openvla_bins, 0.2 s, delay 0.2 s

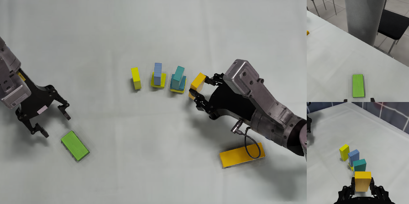R 96 -29 805, -67 -40 63, 62 -76 18, 30. L -202 40 823, 47 69 55, -76 63 -15, 48. Camera 865, -2 -24 -97

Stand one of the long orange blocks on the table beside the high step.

128 128 128 128 128 128 0 128 128 128 128 128 128 174
